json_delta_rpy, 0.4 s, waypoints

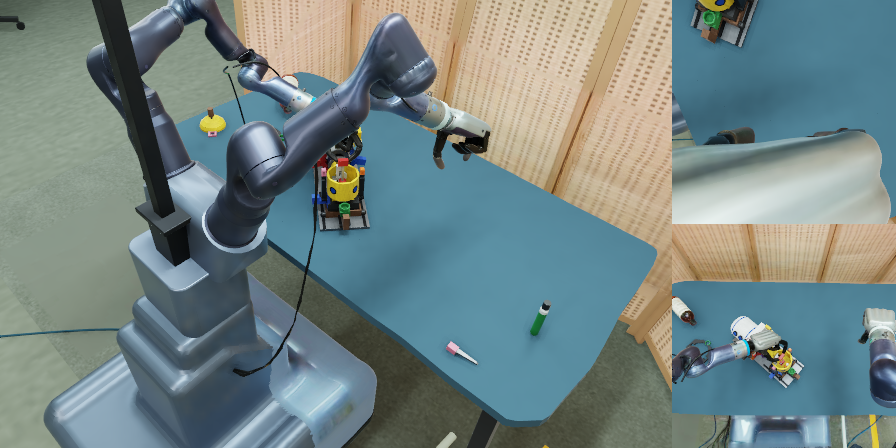R 462 -280 287, 5 17 -98, 96 -29 0, 55, tips -13 84 129, -27 129 150, -30 77 98, -43 78 81, -58 81 72. L 404 -1 165, -47 -58 -66, 79 -62 -1, 25, tips -3 91 116, 15 113 147, 17 78 90, 32 83 76, 51 85 69. Camera -399 -758 994, 52 50 -69, 70 -71 1

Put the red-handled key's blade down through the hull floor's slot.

{"right": {"position": {"x": -0.1, "y": -0.4, "z": -0.3}, "grip": 0.62, "thumb": {"thumb_x": 0.2, "thumb_y": 0.9, "thumb_z": -1.0}, "index": {"index_x": -0.1, "index_y": -1.4, "index_z": -0.1}, "ring": {"ring_x": -0.1, "ring_y": 0.0, "ring_z": 0.2}}, "left": {"position": {"x": 0.4, "y": 1.0, "z": -7.6}, "rotation": {"roll": 0.2, "pitch": 0.0, "yaw": 0.0}, "grip": 0.00, "thumb": {"thumb_x": 0.0, "thumb_y": -0.1, "thumb_z": 0.2}, "index": {"index_x": 0.0, "index_y": -0.2, "index_z": -0.1}}}
